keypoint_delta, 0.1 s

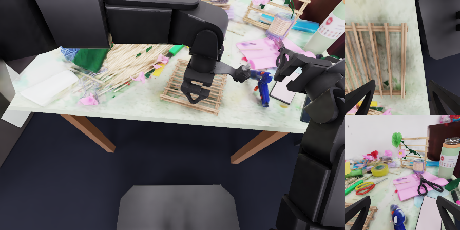R 314 246 296, 14 11 98, 98 10 -15, 99. L 70 341 279, -1 100 0, -33 -1 -95, 81. Base. Camera 433, 0 87 50, 100 0 0

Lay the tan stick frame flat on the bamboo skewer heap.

R500500500 L500500500498500496501500504 B510500500
